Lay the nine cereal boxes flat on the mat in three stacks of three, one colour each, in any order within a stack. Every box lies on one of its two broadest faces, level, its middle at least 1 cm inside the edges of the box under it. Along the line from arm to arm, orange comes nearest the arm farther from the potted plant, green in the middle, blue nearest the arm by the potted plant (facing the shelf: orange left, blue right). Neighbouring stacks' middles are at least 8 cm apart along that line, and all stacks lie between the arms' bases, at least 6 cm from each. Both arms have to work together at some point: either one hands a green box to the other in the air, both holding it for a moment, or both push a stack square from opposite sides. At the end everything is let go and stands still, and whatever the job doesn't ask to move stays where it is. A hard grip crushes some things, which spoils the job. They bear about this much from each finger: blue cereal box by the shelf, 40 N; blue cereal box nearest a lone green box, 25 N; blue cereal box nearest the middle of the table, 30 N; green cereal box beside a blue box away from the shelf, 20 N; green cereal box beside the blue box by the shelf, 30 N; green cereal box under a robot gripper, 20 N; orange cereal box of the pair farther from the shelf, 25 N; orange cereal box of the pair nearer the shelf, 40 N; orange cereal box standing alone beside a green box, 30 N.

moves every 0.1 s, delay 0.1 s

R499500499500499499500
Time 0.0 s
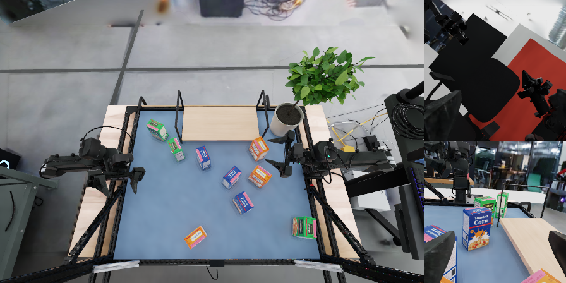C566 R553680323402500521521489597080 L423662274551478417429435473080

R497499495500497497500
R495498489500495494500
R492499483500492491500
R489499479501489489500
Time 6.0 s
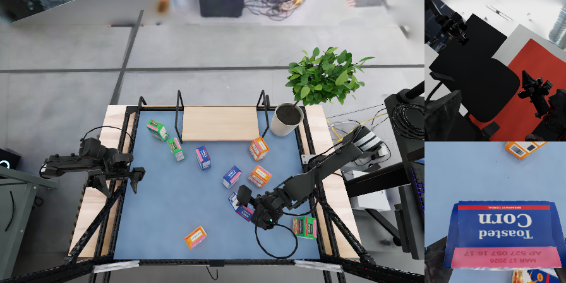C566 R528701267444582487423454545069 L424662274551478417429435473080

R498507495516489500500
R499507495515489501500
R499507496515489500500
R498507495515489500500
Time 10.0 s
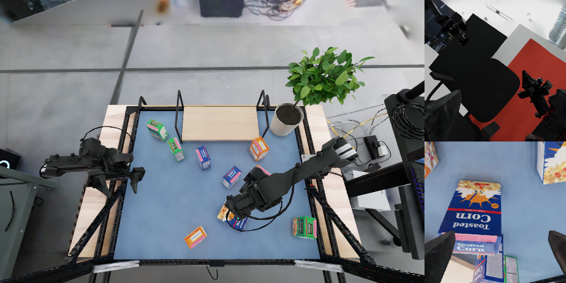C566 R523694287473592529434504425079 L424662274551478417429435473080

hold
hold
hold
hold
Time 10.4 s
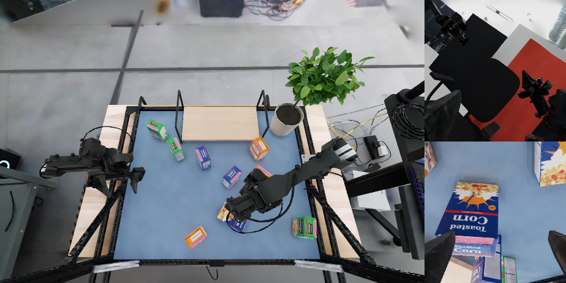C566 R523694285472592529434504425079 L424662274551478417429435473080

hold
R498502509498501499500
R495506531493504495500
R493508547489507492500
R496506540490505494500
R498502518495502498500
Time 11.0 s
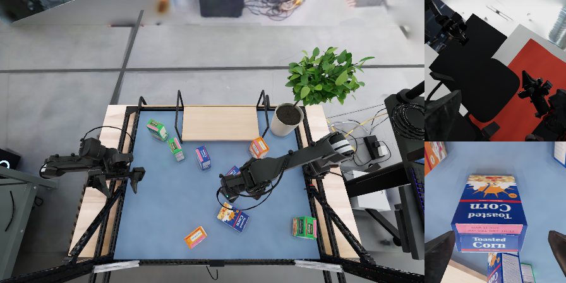C566 R521696298481596521429501429079 L424662274551478417429435473080

R500501503
hold
hold
hold
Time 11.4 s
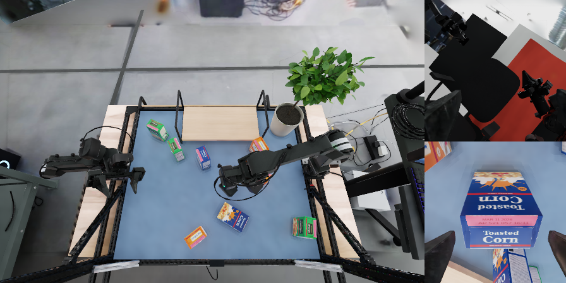C566 R521696301482597519429500429079 L424662274551478417429435473080

hold
R500501500
R499503500
R498508502
R497512502
R498514502
R497513502
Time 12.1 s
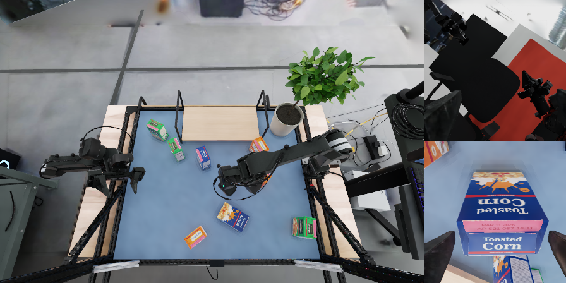C566 R520700301482596519429500430079 L424662274551478417429435473080

R498514502
R498514501
R499512501
R498509502
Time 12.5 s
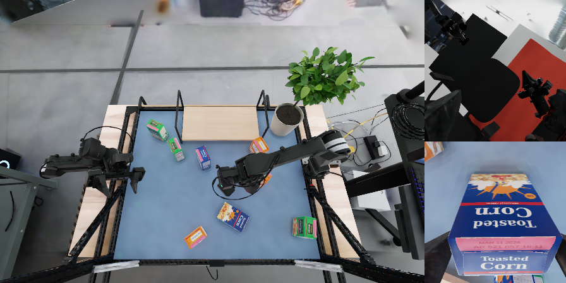C566 R519705302482596519429500430079 L424662274551478417429435473080

R499505502501500500495
R500502501501500500495
R500500500500500500491
R500498500500500500491
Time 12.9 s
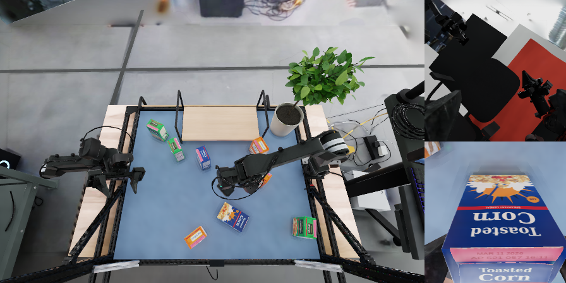C566 R519707302482596519429500430074 L424662274551478417429435473080

R500484500500500500492
R501471500500500500495
R504467482495505504500
R506467464490511508500
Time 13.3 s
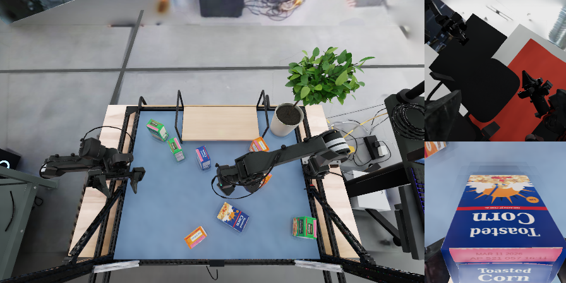C566 R519700302481596519428500430069 L424662274551478417429435473080

R507468455488514509500
R508468457488514508506
R505481476493509505500
R501493492497503502500
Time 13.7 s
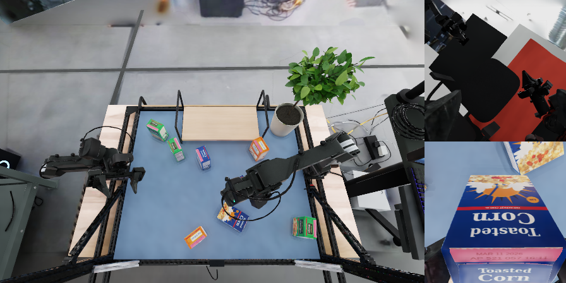C566 R522688286473596509418482445069 L424662274551478417429435473080

hold
hold
hold
hold
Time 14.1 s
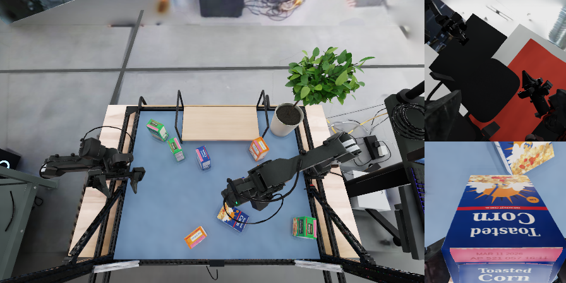C566 R522687285472596508418481447069 L424662274551478417429435473080

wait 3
R501502496496506504500
R501503491491511507500
R501502489488514509500
R501502489488514508500
R501503489488514508500
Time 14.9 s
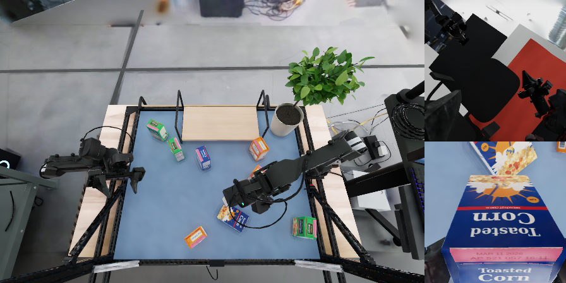C566 R522688282464593502414468462069 L424662274551478417429435473080

R501502490488514509500
R501502489487514509500
R501502489488514508500
R502502489488514508500
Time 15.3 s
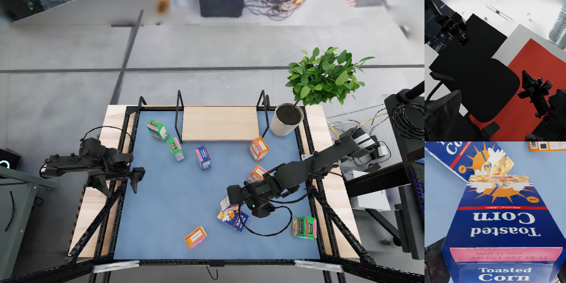C566 R523689277453588495413453485069 L424662274551478417429435473080

R502502491488514509500
R501503490488514509500
R501502490488514508500
R501503490488515508500
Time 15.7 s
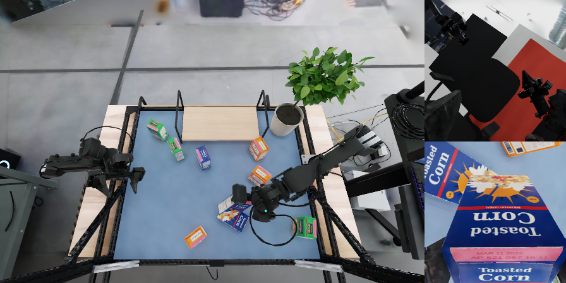C566 R523690273441581492419442510069 L424662274551478417429435473080

R501502490488515509500
R501501491488514509500
R502502491488514508500
R502502490487514508500
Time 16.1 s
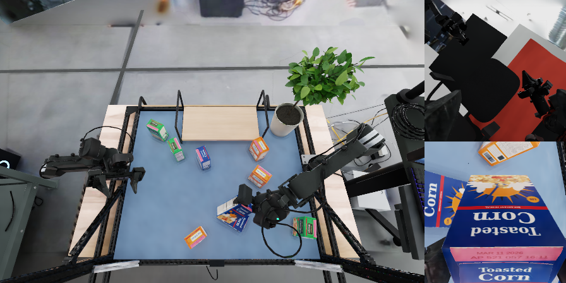C566 R524691269430571493431436535069 L424662274551478417429435473080

R502503491488514508500
R502503491488515508500
R501502490488515509500
R501504490488514509500
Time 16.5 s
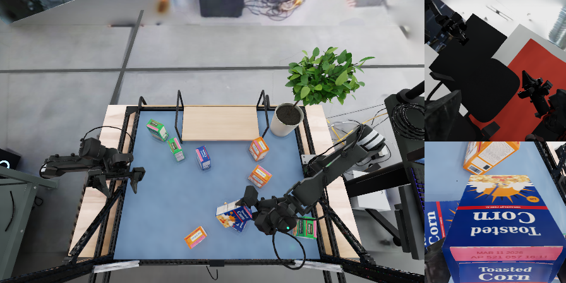C566 R524692265421562497448436557069 L424662274551478417429435473080

R501504491488514508500
R502505492488514508500
R502506492488514508500
R501507493488514508500
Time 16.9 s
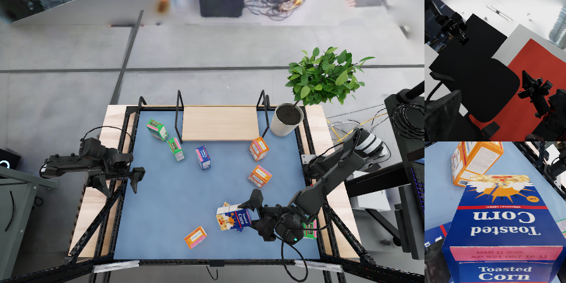C566 R525694262414551504469442575069 L424662274551478417429435473080

R501507494488514508500
R501508496488515509500
R501509496488515509500
R501509497488514509500
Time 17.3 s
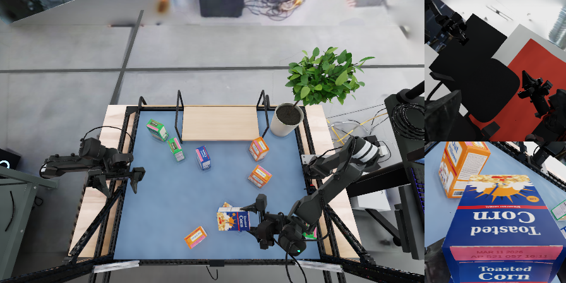C566 R525697259410542514492453588069 L424662274551478417429435473080

R501509498488514508500
R501510499488514508500
R500510499488514509500
R500510501488514509500
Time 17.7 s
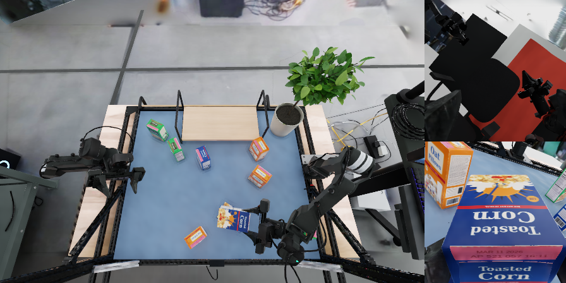C566 R526701258410534526515468593069 L424662274551478417429435473080

R500510501488514508500
R500511501488515508500
R500511501488515509500
R500510501488514509500
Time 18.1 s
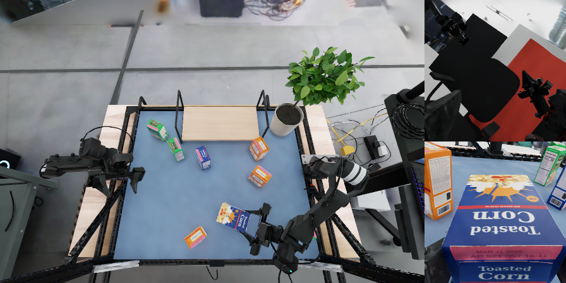C566 R526706259412529539536486592069 L424662274551478417429435473080

R500510501488514509500
R500511500493508505500
R500511500498503502500
R500509500
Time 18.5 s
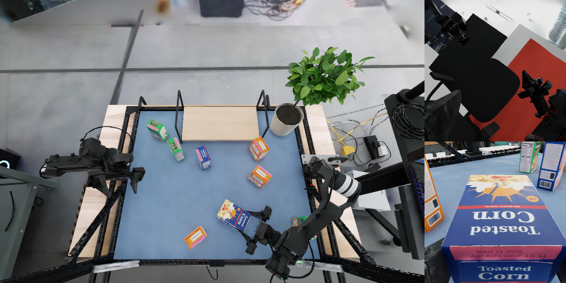C566 R526711259416526548550501586069 L424662274551478417429435473080

R500505500
R500502500499500500514
R499500500500500500512
R500478501500500500508
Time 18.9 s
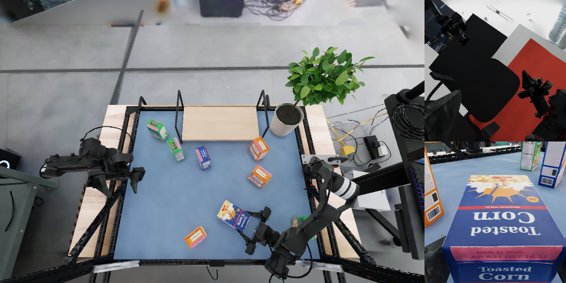C566 R526713259416526549550501586075 L424662274551478417429435473080

R501455501
R509453518504500493500
R516464536508499486500
R520470544510499482500
